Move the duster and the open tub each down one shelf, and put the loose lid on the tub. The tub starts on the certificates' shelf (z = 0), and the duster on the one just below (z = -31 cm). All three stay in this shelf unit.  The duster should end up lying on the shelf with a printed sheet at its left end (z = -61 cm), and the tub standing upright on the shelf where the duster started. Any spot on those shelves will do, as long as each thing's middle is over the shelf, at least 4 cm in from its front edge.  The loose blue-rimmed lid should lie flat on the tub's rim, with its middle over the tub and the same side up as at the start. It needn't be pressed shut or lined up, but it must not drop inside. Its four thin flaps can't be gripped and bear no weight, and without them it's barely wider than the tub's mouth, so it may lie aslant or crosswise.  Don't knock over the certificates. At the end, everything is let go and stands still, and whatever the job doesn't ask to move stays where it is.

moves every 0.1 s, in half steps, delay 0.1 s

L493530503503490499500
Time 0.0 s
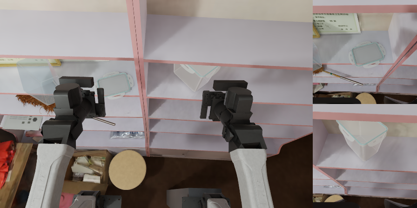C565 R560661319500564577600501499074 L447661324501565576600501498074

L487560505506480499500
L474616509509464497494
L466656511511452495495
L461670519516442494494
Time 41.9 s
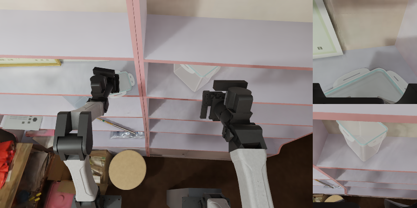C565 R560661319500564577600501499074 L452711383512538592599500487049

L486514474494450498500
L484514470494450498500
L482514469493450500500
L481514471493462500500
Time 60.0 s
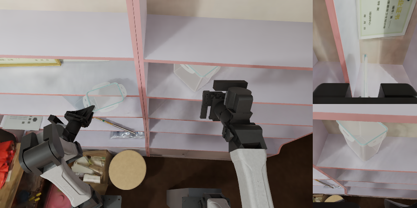C565 R560661319500564577600501499074 L432700338526506597500400506010

L468548411486508503491
L463584437486510500491
L454624464485512497491
L447642479486512496491
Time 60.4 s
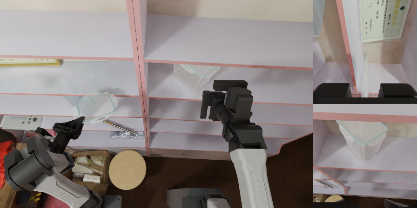C565 R560661319500564577600501499074 L423703326524509597503400509010

L439638490493510500491
L437632494496508502491
L438614506499508502491
L436602520499508497491
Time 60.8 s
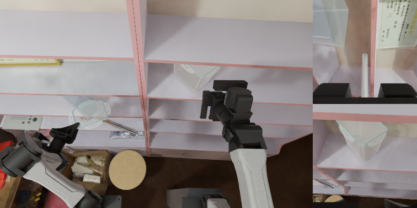C565 R560661319500564577600501499074 L407725327525512596504401512010

L436582539502508494491
L434570552502506489491
L432564558503504485491
L433562561501504481491
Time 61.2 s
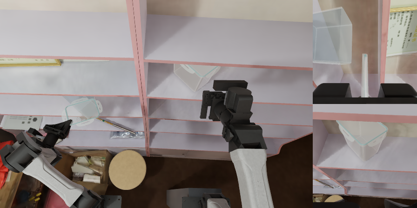C565 R560661319500564577600501499074 L392732337527506596509400504010

L432564562500504478491
L432566562498504477491
L439568562497502476491
L447572558495502472491
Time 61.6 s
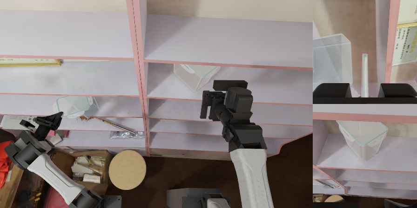C565 R560661319500564577600501499074 L378736348528499596510401496010

L479572553491502474491
L507572551488502475491
L530570549485502476491
L534570554486500478491
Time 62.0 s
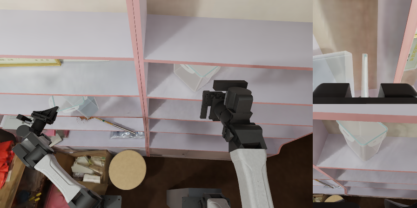C565 R560661319500564577600501499074 L371739358530496595506400493010

L529570553486498481491
L520572552485494483491
L513568531487492484491
L510564514487492484491
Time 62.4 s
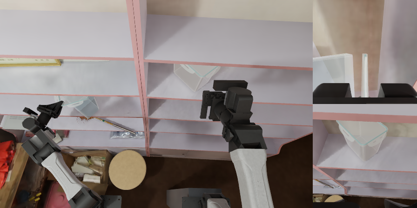C565 R560661319500564577600501499074 L374741368532495595504400494010

L510562499486494486491
L508558496487494487491
L509556494489494488491
L509554494489494491491
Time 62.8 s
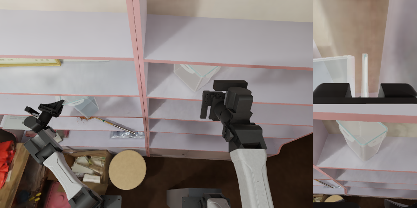C565 R560661319500564577600501499074 L374742368531496595502400496010

L509550494489496491491
L508536496493498493491
L506516499
hold
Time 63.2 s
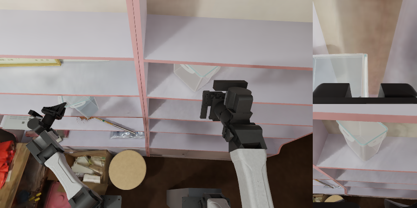C565 R560661319500564577600501499074 L375749367529499596497400500010

hold
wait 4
L502498501500502500540
L502498501500500500540
L502498501500500500540
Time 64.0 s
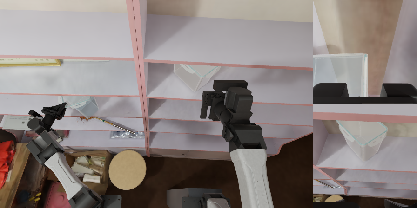C565 R560661319500564577600501499074 L375749368529499596497400500036

L500498500502500501530
L498498499502500501511
L497498498502500501507
L497498498
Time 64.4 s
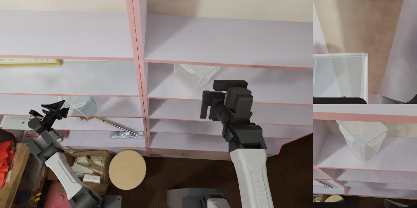C565 R560661319500564577600501499074 L376749368529499596497400500067

L497498498
hold
hold
L494488494
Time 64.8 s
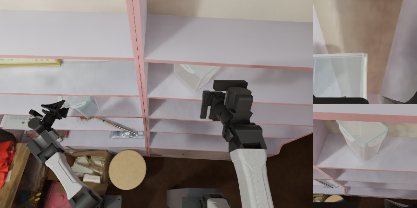C565 R560661319500564577600501499074 L376749368529499596498400500065

L491478492503500502500
L487480469494500506500
L481482446484500506500
L473476433480500508500
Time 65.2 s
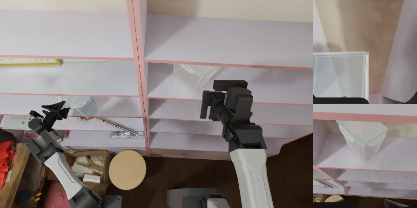C565 R560661319500564577600501499074 L377750366529502596496400503065

L462460441484502513500
L468458454487504515500
L485468473492506512500
L498480474490508508500
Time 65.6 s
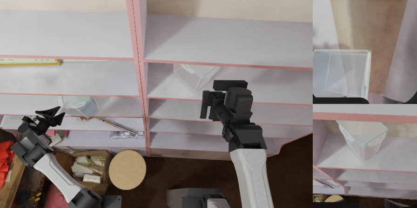C565 R560661319500564577600501499074 L370748356526512596500401512065

L503490473491508503500
L507488471490506501500
L501480474492506502500
L492470476495504504500
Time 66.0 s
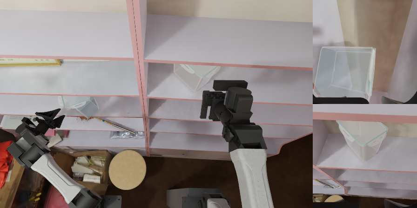C565 R560661319500564577600501499074 L372751353528518595501402518065

L488464478496504507500
L490464479497504505500
L493466481497504505500
L497470486
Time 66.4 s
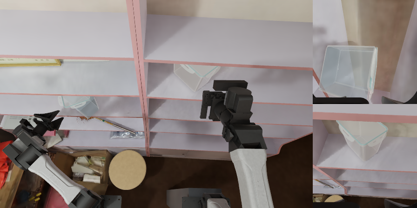C565 R560661319500564577600501499074 L370750350527521594503402521065

L499472490
L500472493
L499470494
L498468496
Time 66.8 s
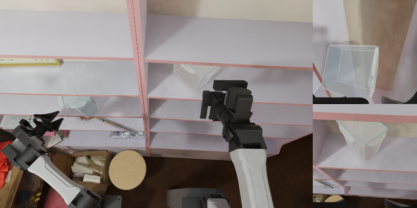C565 R560661319500564577600501499074 L370751349528523593503403523065

L498468496
L497470498
L496476499
L498488499
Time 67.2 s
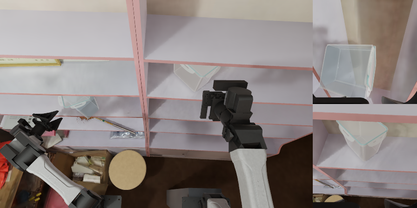C565 R560661319500564577600501499074 L370747349528522593505402522065

hold
L507508497
L504508498
L503506499
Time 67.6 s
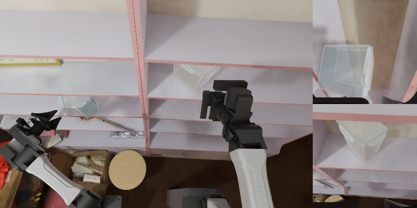C565 R560661319500564577600501499074 L370746349529522593505402522065

L502504501
L500504500
L502504501
L502504501
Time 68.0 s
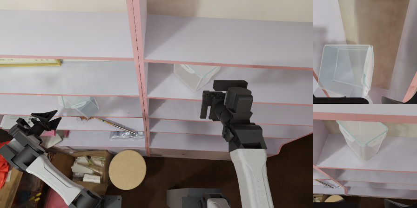C565 R560661319500564577600501499074 L370746349529522593505402522065

L500504500
L500504500
L500504500
L502504501
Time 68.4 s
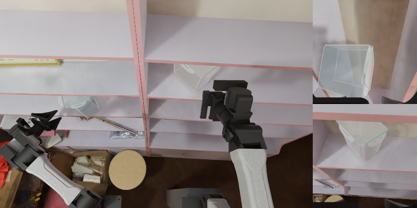C565 R560661319500564577600501499074 L370746349529522593505402522065

hold
hold
hold
hold
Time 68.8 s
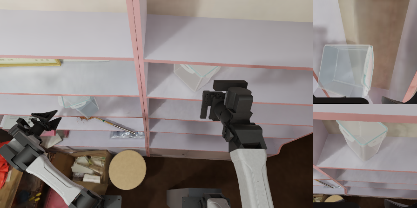C565 R560661319500564577600501499074 L370746349529522593505402522065

done
